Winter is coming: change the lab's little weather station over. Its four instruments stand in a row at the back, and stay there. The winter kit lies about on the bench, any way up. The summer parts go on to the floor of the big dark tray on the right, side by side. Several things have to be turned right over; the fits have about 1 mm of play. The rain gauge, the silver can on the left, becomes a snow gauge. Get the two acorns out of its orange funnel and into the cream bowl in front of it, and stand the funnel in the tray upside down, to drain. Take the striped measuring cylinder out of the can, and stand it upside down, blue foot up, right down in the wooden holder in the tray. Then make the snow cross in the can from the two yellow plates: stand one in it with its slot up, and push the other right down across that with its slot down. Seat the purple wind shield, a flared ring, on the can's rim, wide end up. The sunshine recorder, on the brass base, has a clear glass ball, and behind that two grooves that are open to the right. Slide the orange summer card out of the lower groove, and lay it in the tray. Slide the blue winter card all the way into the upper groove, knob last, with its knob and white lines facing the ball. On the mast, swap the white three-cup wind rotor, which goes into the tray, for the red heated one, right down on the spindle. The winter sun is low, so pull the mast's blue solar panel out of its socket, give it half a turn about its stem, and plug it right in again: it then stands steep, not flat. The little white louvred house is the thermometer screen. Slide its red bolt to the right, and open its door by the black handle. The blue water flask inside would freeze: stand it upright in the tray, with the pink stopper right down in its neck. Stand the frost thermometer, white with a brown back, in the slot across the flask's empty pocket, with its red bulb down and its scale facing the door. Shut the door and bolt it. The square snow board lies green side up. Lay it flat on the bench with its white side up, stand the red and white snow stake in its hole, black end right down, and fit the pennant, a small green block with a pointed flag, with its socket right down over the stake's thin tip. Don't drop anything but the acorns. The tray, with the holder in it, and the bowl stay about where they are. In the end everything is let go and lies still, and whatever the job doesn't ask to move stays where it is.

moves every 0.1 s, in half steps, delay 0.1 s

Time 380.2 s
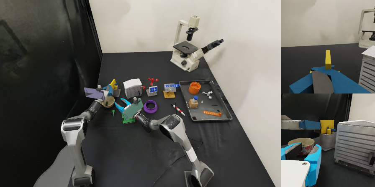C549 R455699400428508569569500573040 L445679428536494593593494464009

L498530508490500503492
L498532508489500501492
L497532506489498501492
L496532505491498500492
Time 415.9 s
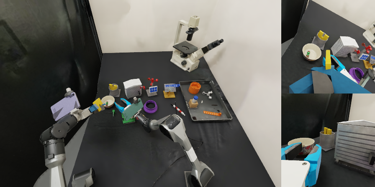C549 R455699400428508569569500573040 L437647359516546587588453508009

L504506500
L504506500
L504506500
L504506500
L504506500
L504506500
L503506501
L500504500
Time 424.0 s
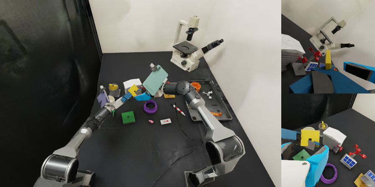C549 R498655383436561547557498582092 L485652388557498582552424461009

R489514497483502486500
R490518499487500489500
R485526502490500494500
R482530505494500497500
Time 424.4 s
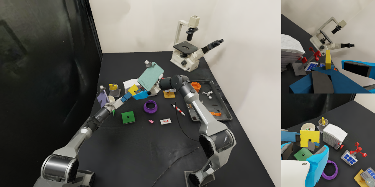C549 R496656384441569543558499581092 L485652388557498582552424461009

R486526503
R485520506
R487516510
R485516510
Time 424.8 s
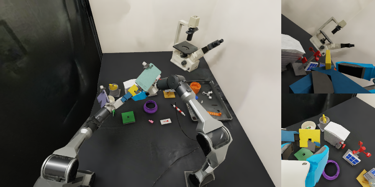C549 R495659384442570541558501582092 L485652388557498582552424461009

R487518510
R489520509
R489520509
R488518507
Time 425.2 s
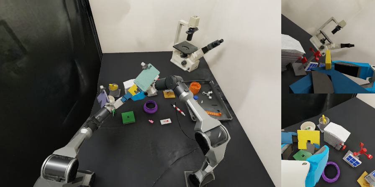C549 R493661386442570541558500581092 L485652388557498582552424461009

R491516505
R494512501
R498508501
R498506501
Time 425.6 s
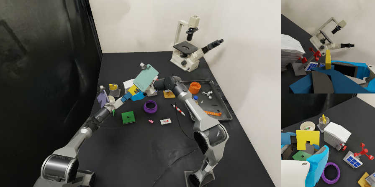C549 R491662386442570541558500581092 L485652388557498582552424461009

R498508501
R498508501
R498508501
R497506499
R498508501
R499508498
R499508498
R499508498
R499506498
R499506498
R499506498
R499506498
R499506498
R499506498
R499504498
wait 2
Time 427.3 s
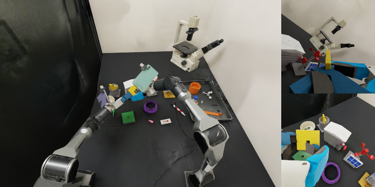C549 R491663386442570541558501581092 L485652388557498582552424461009

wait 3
R501500502500500500492
R501500502500500500492
R501500502500500500485
R501500502500500500485
R501498502500500500485
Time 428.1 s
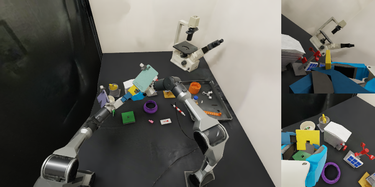C549 R491663386442570541558501581076 L485652388557498582552424461009

R501498502502500499485
R501496502502500499485
R501496502500500500485
R500496500500500500492
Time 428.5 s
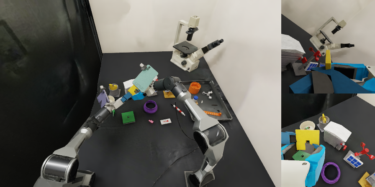C549 R491663386442570541558501581067 L485652388557498582552424461009

R500496500500500500492
R501496502500500500492
hold
hold
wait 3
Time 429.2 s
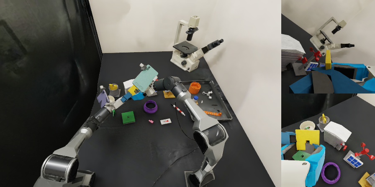C549 R491663386442571541558501581067 L485652388557498582552424461009

L502500499500500500525
L502500499500500500525
L502502499500500500518
R499496498
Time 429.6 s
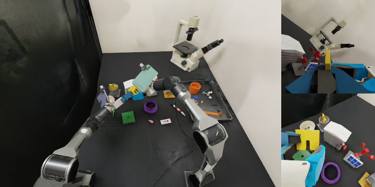C549 R491663386442571541558501581067 L485652388557498582552424461031

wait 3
L490504487
L480504472
L474504462
L473502460
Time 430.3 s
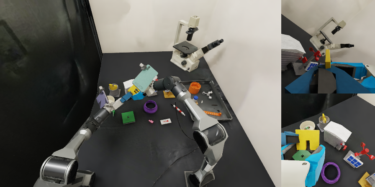C549 R491663386442571541558501581067 L483652386557497582552424461033

L478504464
L481506469
L487506477
L489506481
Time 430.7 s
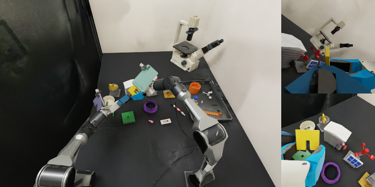C549 R491663386442571541558501581067 L480651381557497582552424461033

L489506481
L487506480
L487506480
L489506481
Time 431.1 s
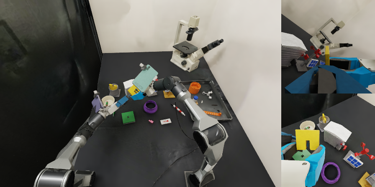C549 R491663386442571541558501581067 L478651379557497582552424461033

L492506486
L495506491
L497506495
L497506495
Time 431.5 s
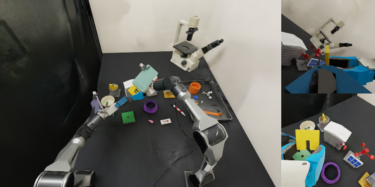C549 R491663386442571541558501581067 L478651377557497582552424461033

L497506495
L497506495
L497506495
L497506495
L498504497
L498504497
L496504497
L496504497
L498504497
L498504497
L498504497
L498504497
L498504497
L498504497
L488498486502496503500
L478492478506490506500
L469480476510482510500
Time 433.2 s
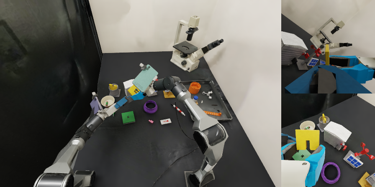C549 R491663386442571541558501581067 L477651375557496582553425460033

L463474482513474516500
L456466486511468519500
L450462484510464522500
R495496487498496505490 L450472480500466521500
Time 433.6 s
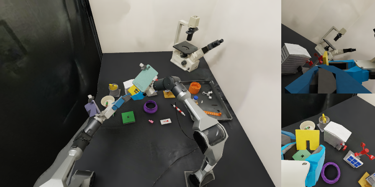C549 R491663386442571541558501581067 L472646372548494587562432461033

R487492473497494511490 L453476478496470521500
R476486449496490521490 L461482471486476517500
R470484437492488527490 L470488466482482517500
R465476433493490533490 L479494462478490514500
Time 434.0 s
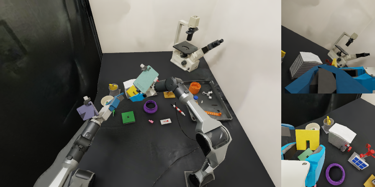C549 R489661380436567537554506584067 L464641367532500595575440474033

R464468435495492537490 L482496460476494515500
R473474455497496531490 L489498467480498513500
R478474460498500529490 L499498462478506514500
R479474459496502530490 L506496453476512515500
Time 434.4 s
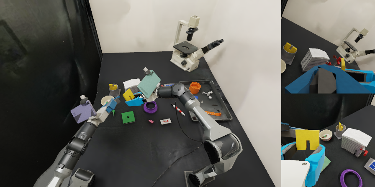C549 R483656369422555531547518586067 L461639361527513595580443485033

R482476460496504530490 L517490447481520520500
R485478465497504527490 L530484442484524520500
R493486483498504517490 L530490458490520515500
R496494493497504511490 L530488467495520512500
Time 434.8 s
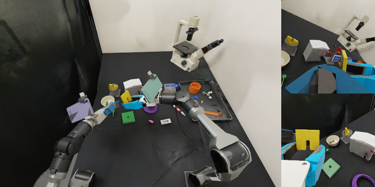C549 R479651361415543531544526586067 L463637353533525591584448483033

R498500497497504506490 L528488476497520511500
R498504497497504506490 L530482476500520512500
R499506498 L533482482501520511500
R500506500 L528486489500516509500
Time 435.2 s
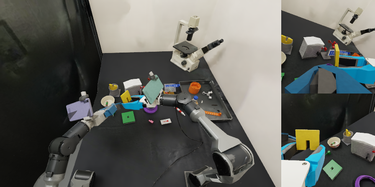C549 R479649360414540532545528585067 L467633349540527588585453476033

R501506502 L526492497499514507500
R501508502 L523498501498512505500
R500508500 L520502507497510504500
R498508501 L519504510497508504500
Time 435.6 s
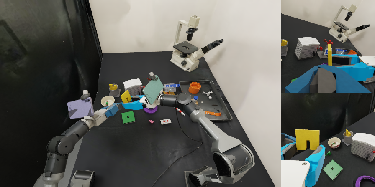C549 R479649360414539532544528585067 L470631348544526586584456470033

R498508501 L518504513497508504500
R501508502 L514504508498506501500
R501508502 L512502505
R501508502 L509502504
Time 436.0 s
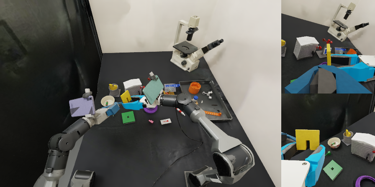C549 R479649360414539532545528585067 L471631349546527585584456468033

R500508500 L507504505
R498508501 L506504503
R498508501 L506504503
R500508500 L505506504
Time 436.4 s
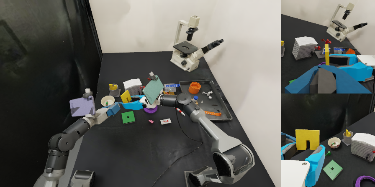C549 R479649360414539532545528585067 L472631349547527584584456467033

R500508500 L505506504
R500508500 L505506504
R500508500 L505506504
R500508500 L505506504
R498506501 L505506504
R499504503 L505506504
L505504504
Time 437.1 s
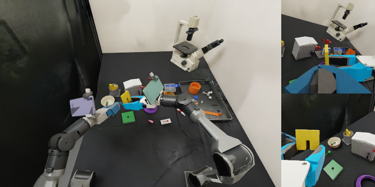C549 R479650360414539532545529584067 L472631349547527584584456467033

L504504503
hold
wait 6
L508502514
L514506529503498501500
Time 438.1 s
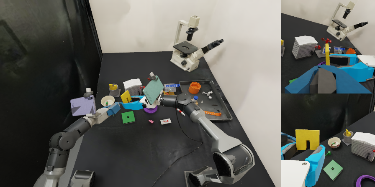C549 R479649360414539532545529585067 L472632350547528584584456467033

L515508540
L510506543504494500500
L505510534503494501500
L504512528
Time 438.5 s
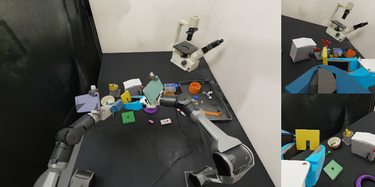C549 R479650360414539532545529584067 L475632355547526584584457466033

L504512523
L503510521
L503510519
L503510519
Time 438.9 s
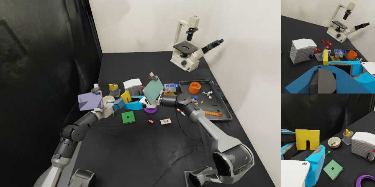C549 R479650360414539532545529584067 L477634359546526585584457467033

L503508519
L503506517
L501504511
L499504507
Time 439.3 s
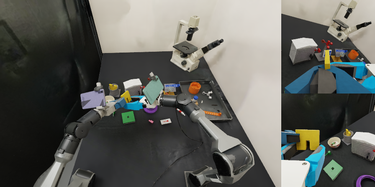C549 R479650360414539532545529584067 L478636361546528584584457468033

L497498504
L497498502
L497498502
L497500502
hold
L497500502
hold
L497500502
hold
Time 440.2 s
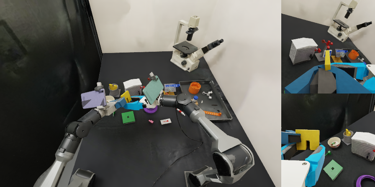C549 R479650360414539532545529584067 L478636362546528584584457468033

hold
hold
L499498498500500500492
L499496498502500499492
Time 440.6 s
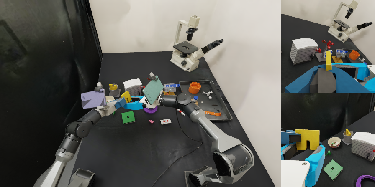C549 R479650360414539532545529584067 L478636362545528585585457469031

L499496498502500499485
L499496498502500499485
L501496497502500499487
L501496497502500499491
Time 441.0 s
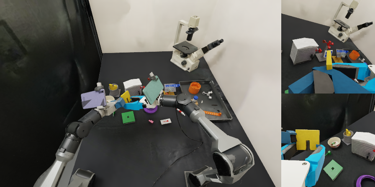C549 R479650360414539532545529584067 L478637363545528585585457469011

L499496498500500500493
L497494499500500500495
L499494498500500500495
L501496497
L501496497
L499494498
L499494498
L499494498
L499494498
R500498500500500500527 L499496498
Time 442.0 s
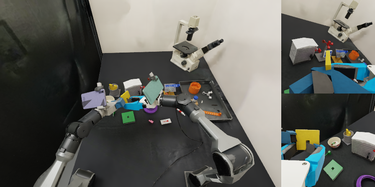C549 R479650360414539532545529584067 L478637363546528585584456469009

R500498500500500500527 L501496497
R500498500500500500518 L501494497
L501494497
L499494498
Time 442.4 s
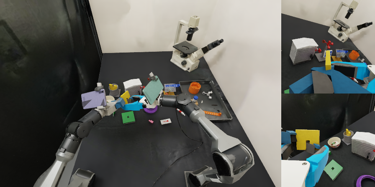C549 R479650360414539532545529584092 L478637363545528585585457469009

L499494498
L501494497
R515492494 L501494497
R530486488 L501494497
R540482482 L501494497
R538484474 L501494497
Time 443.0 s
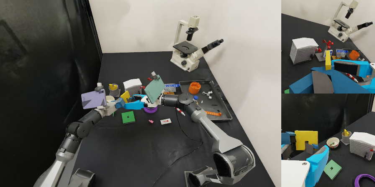C549 R482648361414539534546530584093 L478637363545528585585457469009

R531490474 L501494497
R526496477 L501494497
R519502480 L501494497
R517502481 L501494497
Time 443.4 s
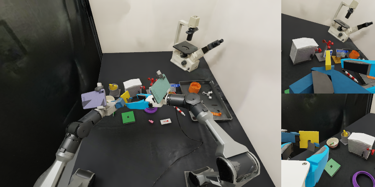C549 R487645359414538534546529584093 L478637363545528585585457469009

R517502481 L501494497
R517500481 L501494497
R517500481 L501494497
R514502483 L501492497
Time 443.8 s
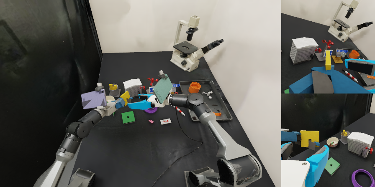C549 R489644358414538534546529584093 L478637362545528585585457469009

R510504485 L501492497
R507506487 L501494497
R503508489 L499492498
R503508489 L499492498
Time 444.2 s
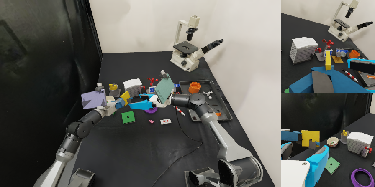C549 R490643358414538534546529584093 L478637362545528584585457469009

R503508489 L499492498
R503508489 L499492498
R503508489 L499492498
R501506490 L502492499
R501506490 L502492499
R502504495 L502490499
